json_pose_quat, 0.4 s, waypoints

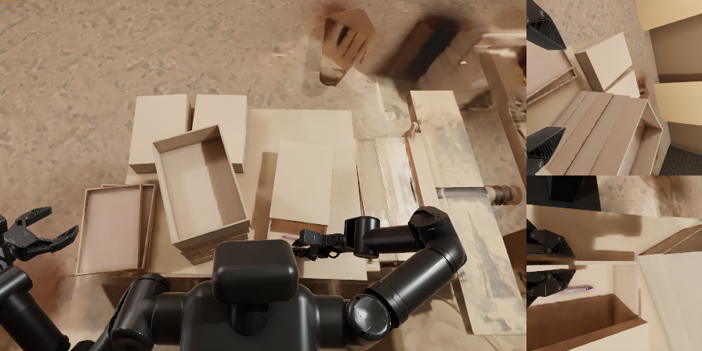R 260 -142 53, 7 57 -82, 99 -13 0, 16. L 264 550 427, 71 -41 -57, -49 -87 2, 103. Camera 1 -33 1341, 40 2 -91, 2 -100 -1
{"right": {"position": [0.260, -0.142, 0.053], "rotation": [0.200, -0.716, -0.629, -0.227], "gripper": 0.016}, "left": {"position": [0.264, 0.550, 0.427], "rotation": [0.125, 0.860, -0.219, 0.444], "gripper": 0.103}}

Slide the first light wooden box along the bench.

{"right": {"position": [0.254, -0.143, 0.052], "rotation": [0.199, -0.717, -0.629, -0.227], "gripper": 0.000}}
